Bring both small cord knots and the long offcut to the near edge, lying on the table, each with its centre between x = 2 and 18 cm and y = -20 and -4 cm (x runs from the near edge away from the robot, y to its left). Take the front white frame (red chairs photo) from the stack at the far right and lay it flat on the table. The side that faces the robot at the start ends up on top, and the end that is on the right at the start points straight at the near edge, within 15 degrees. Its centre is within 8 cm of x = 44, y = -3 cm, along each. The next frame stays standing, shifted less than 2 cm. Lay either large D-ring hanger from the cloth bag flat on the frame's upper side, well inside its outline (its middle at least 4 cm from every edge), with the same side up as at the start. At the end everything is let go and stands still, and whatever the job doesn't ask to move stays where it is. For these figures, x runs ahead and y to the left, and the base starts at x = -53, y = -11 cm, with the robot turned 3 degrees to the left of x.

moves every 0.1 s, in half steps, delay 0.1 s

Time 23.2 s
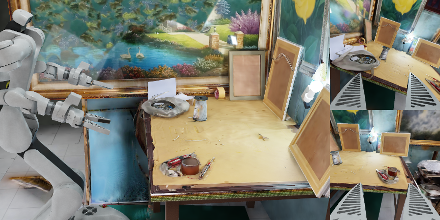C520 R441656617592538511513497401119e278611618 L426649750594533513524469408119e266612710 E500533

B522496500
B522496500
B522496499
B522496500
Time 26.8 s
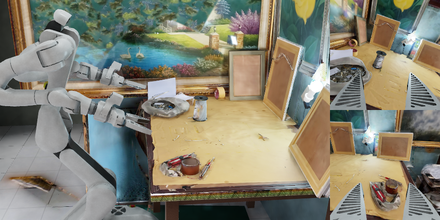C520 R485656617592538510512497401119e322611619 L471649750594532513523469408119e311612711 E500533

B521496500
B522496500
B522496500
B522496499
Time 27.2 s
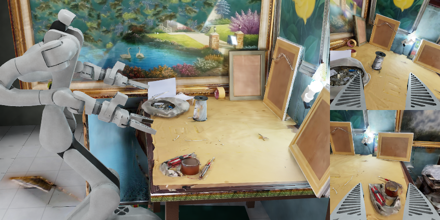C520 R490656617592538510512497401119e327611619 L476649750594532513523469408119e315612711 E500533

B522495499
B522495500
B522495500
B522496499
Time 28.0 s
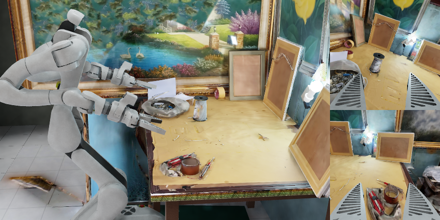C520 R500656617592538510512497401119e337611619 L486649750594532512523469408119e325612712 E500533

B521496500
B522496500
B522496500
B522496499
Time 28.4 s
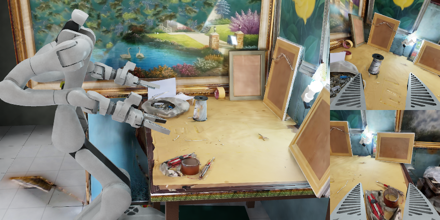C520 R505656617592538510512497401119e342611619 L491649750594532512523469408119e330612712 E500533

B522496499
B522496499
B522496500
B522496500
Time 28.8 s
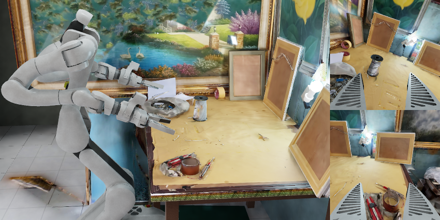C520 R510656617592538510512497401119e347611620 L496649750594532512523469408119e335612712 E500533

B522496499
B522496500
B521496500
B521495499
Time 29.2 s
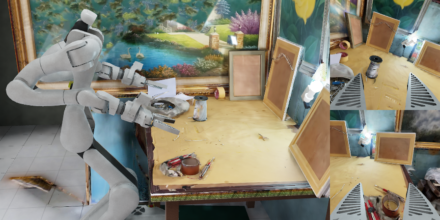C520 R515656617592538510512497401119e352611620 L501649750594532512523469408119e340612712 E500533

B521495499
B522495500
B522496500
B522496500
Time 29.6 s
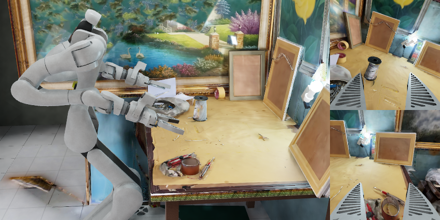C520 R519656617592538510512497401119e356611620 L506649750594532512523469408119e345612712 E500533

B522496500
B522496499
B522496499
B522496499
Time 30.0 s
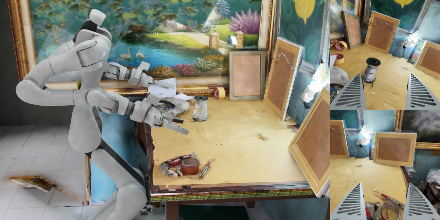C520 R524656617592538510512497401119e361611620 L511649750594532512523469408119e350612712 E500533

B522496500
B522496500
B522496500
B521496500
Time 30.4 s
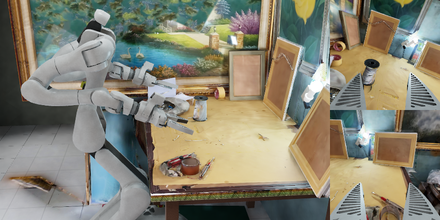C520 R529656617592538510512497401119e366611620 L516649750594532512523469407119e355612712 E500533

B521496500
B521496499
B522496499
B522496500
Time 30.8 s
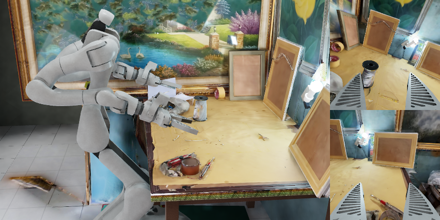C520 R534656617592538509511497401119e371611620 L521649750594532512522469407119e360612712 E500533

B522496500
B522496499
B522495499
B522495500
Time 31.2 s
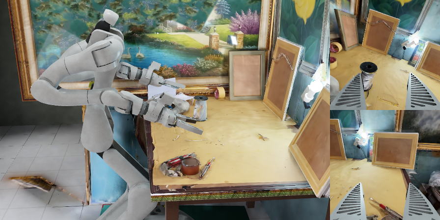C520 R539656617592538509511497401119e376611620 L526649750594532512522469407119e365612712 E500533

B522495500
B522496500
B522496500
B522496500
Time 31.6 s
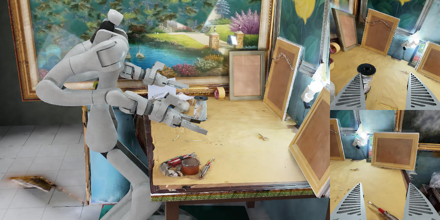C520 R544656617592538509511497401119e381611620 L531649750594532512522469407119e370612712 E500533

B522496499
B521496499
B521496499
B521496500
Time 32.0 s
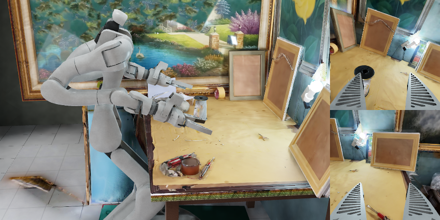C520 R549656617592538509511497401119e386611620 L536649750594532512522469407119e375612712 E500533

B522496500
B522496499
B522496499
B522496500
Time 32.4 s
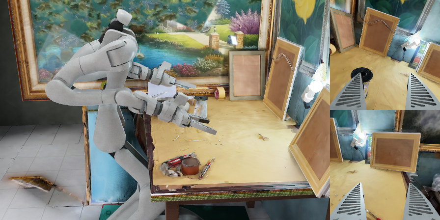C520 R554656617592538509511497401119e391611620 L541649750594532512522469407119e380612712 E500533

B517496500
B512497500
B507498500
hold
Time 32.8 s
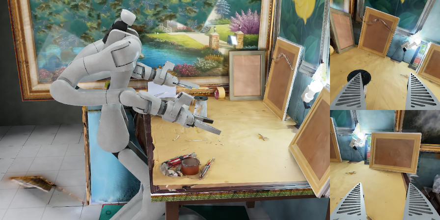C520 R557656617592538509511497401119e394611620 L545649749594532512522469407119e383612712 E500533

hold
hold
hold
R505504511500496502460 L496504504502502504460
R512506521498492504460 L489506507503506506460
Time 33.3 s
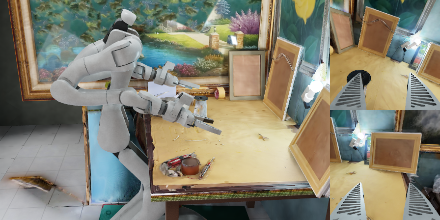C520 R557657617592539510512497401098e396613619 L544650750593534512523470407097e383612715 E500533

R523506541495484507460 L480508514507514513460e489500561
R532508554493476509460 L471514521512518521465e488504585
R535506558493474509460 L470516519515522526476
R537506561493474509477 L467516520513524526500
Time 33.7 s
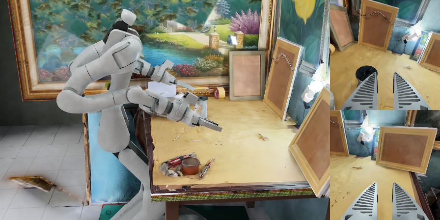C520 R562661627586546521526495404026e406626612 L537654756588546505516480403037e382612726 E500533

R539504563493474509492 L470514519513524524500e515518594
R539502563493474509500 L469514521513524524500e513500610
R539502561493474509500 L465522528515524526500
R539504563495474511500 L465522528515524526500
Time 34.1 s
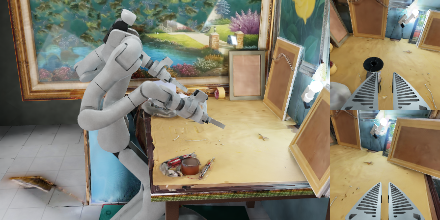C520 R568664639577555533544493410018e428642602 L529657761579562496503491400038e385613745 E500533

R539506561493474511500 L465520526515524526500
R539506559491474509500 L465520528515524526500e515424612
R536510556489474511500 L463520528515524528500e514396608
R537514549482474514500e699446362 L456524531517524528500
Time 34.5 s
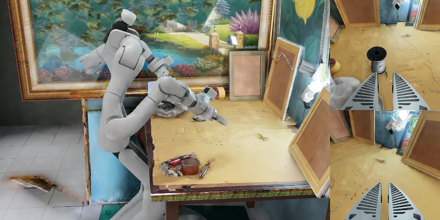C520 R573666653565561546560495420018e456648590 L522661767565575491487499401038e389602765 E500533

R541518545478472518500e721420367 L456524531515524528500
R543522547474466519500e734404390 L456524529515524530500
R550520536470466519500e733390416 L456524531515524530500e539380565
R562512517466470514500e713384448 L454524531515524528500e542372553
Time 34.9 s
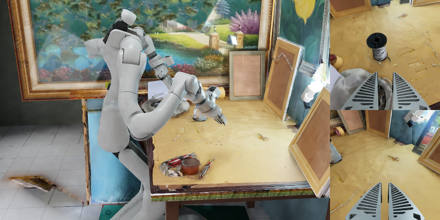C520 R572674667546572552576498435018e484638577 L514665775548587492471507405038e395583780 E500533

R568500506469474508500e678390478 L449530522513524530500
R563492511473476505500e645400503 L451528525513522530500
R551488516477478503500 L455524525513522530500e562424535
R538488520479478506500 L453526527515524530500e565434532
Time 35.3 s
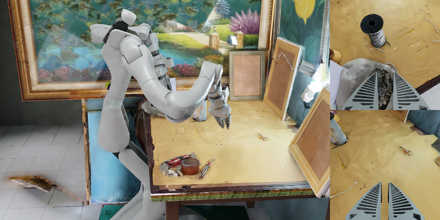C520 R577679671528586543588495452018e514620575 L505669781529596495455509411038e405564788 E500533

R528494517477478505500 L451528527513524530500
R530490516477480503500 L453524525513524530500
R522496515475480503500 L459534521511520525500
R517498512473478503500 L460546516509518523500e552504522
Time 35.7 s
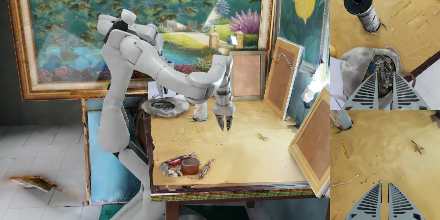C520 R577685674514594531595496468018e531606584 L497674787510599502440507420038e416556793 E500533

R511500511473478505500 L477552507504510515500e532530518
R511498513473478503500 L496552498
R505504513473478505500 L510526503
R501508512473478507500 L512504503
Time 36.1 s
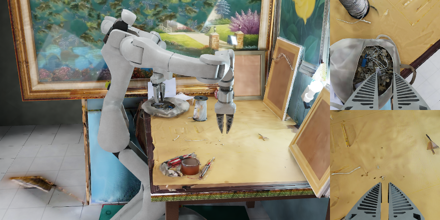C520 R576689674504599512599498484018e542593597 L493684788503600503437504423038e422559796 E500533

R500518514479482504500e526446573 L508500503e492524501
R504522517488486501500e516460554 L506500503e490528501
R506520515492490501500 L512494501
R507510509496496500500
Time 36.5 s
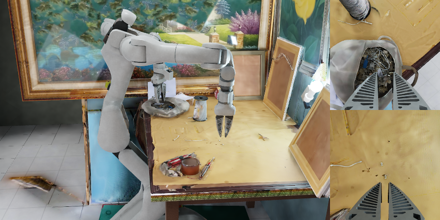C520 R575694675500600501600500494018e546586609 L494684788504600503436505423038e421562796 E500533

R504510504
R504514502e503478506 Le492524499
R502518502e505474509 Le492526499
R515502508 L508496499
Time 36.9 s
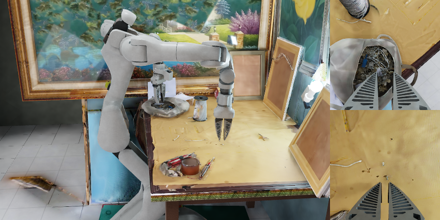C520 R574698676500600500600500494018e546584612 L494684788504600503436505423038e421563796 E500533

R507504505
R504510500
R500512500e503484508
R500514498e503480508
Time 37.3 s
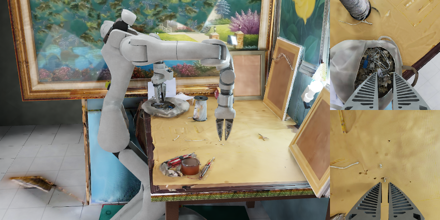C520 R574700675499600500600501494018e547583612 L494684788504600503436505423038e420565796 E500533

R511500507 Le494516499
R508498503 Le494514499
R504498500 L504496498
R504498500
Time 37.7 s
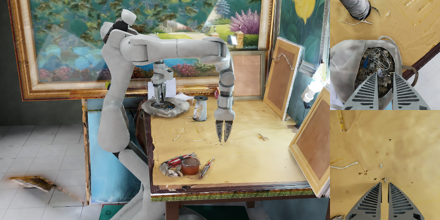C520 R575700676500600500600500495018e547581613 L494684788504600503436505423038e420566796 E500533

R504498500
hold
hold
hold
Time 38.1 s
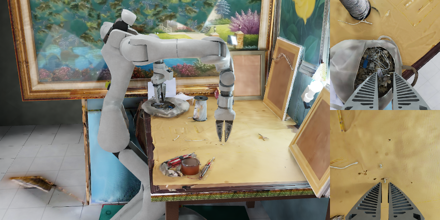C520 R575700676501600500600499494018e547581613 L494684788504600503436505423038e420566796 E500533

hold
hold
R500502500500498500500
R500504502500496500500
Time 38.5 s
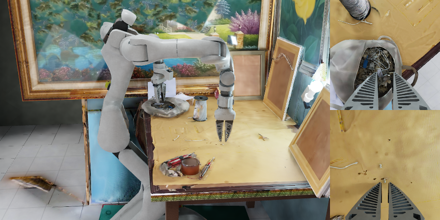C520 R575700676501600500600499495018e547581613 L494684788504600503436505423038e420566796 E500533

R500506504500494500500
R499508506500494500500
R501510506498494500500e502488514
R500508504e502486514
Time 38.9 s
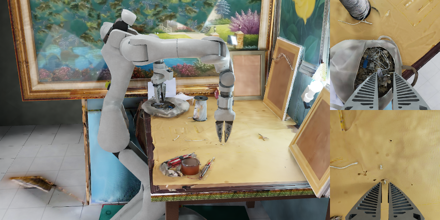C520 R575703676501600499600499498018e547581614 L494684788504600503436505423038e420566796 E500533

R499502510502496500500
R499506506502496500500
R498506504
R498506502
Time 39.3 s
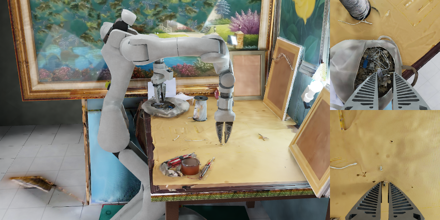C520 R576703678501600500600499500018e547580616 L494684788504600503436505423038e420566796 E500533

R498508500
R496510500
R496510498
R498510498
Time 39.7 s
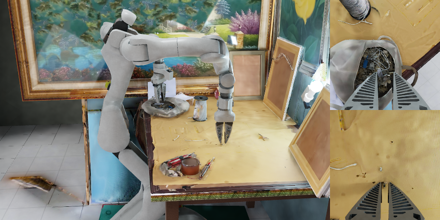C520 R576704678501600501600499500018e547580616 L494684788504600503436505423038e420566796 E500533

R498510498e501498508
R496512500e501498508
R502504504
R502504502
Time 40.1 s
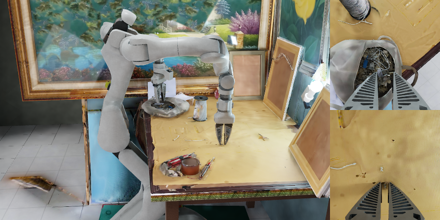C520 R575705678501600500600499501018e547580617 L494684788504600503436505423038e420566796 E500533

R500506500
R498508500
R496510498
R498512498
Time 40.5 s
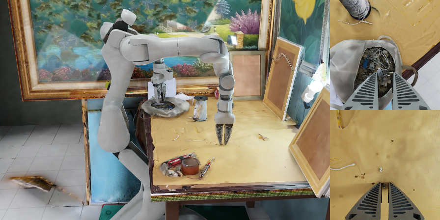C520 R576706678501600500600499500018e547580617 L494684788504600503436505423038e420566796 E500533

R498510498
R500500500
hold
R500500500
R498498498
hold
R500502498500500500492
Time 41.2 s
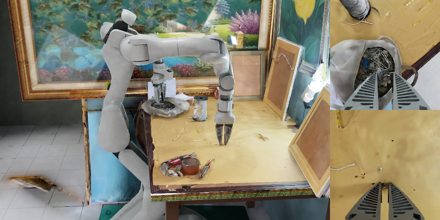C520 R575706678501600501600499500018e547580617 L494684788504600503436505423038e420566796 E500533

R500504498500500500492
R500504498500500500494
R500504498
R500504498
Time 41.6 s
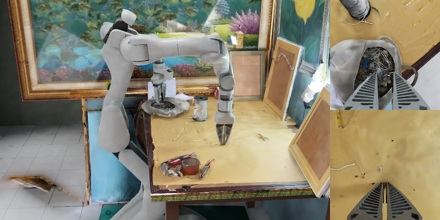C520 R576706678501600501600499500005e547580617 L494684788504600503436505423038e420566796 E500533

R498504498
R498496498
R500486500
R500470500
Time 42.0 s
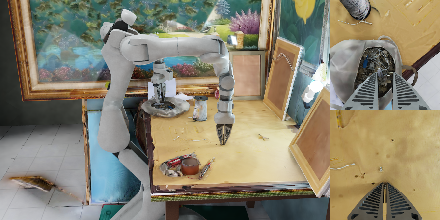C520 R576706678501600501600499500005e547579616 L494684788504600503436505423038e420566796 E500533

R498460500
R496472502
R498488502
R496494502
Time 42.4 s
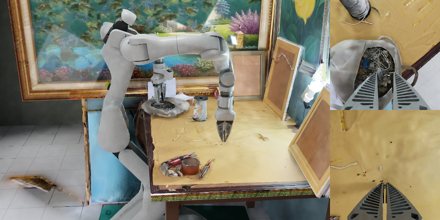C520 R576701678501600501600499501005e547577616 L494684788504600503436505423038e420566796 E500533

R496494502
R496496502
R496496502
R496496500
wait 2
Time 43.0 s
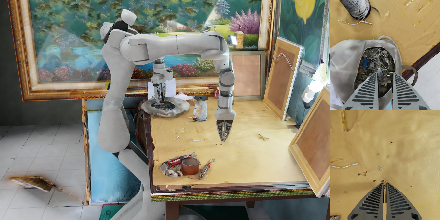C520 R576701678501600501600499500005e547576616 L494684788504600503436505423038e420566796 E500533

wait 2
R487500505500496500500
R473500507500492500500
R456498511500488500500
R444498516500484500500
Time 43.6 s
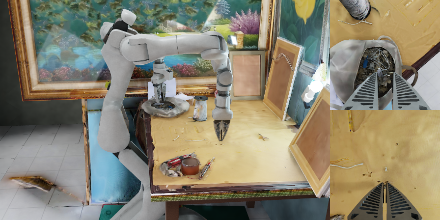C520 R570700679500600501600500505005e547576616 L494684788504600503436505423038e420566796 E500533

R440498517500482498500
R440498515500482498500
R438498515500482500500
R438498517500482498500
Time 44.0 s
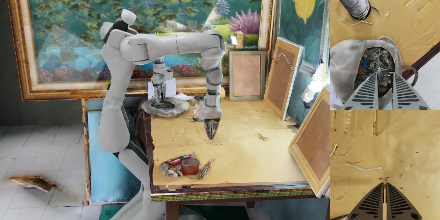C520 R556700683500600501598500518005e547575617 L494684788504600503436505423038e420566796 E500533

R438498517500480498500
R436500517498480500500
R438500517498482500500
R437500519500482498500
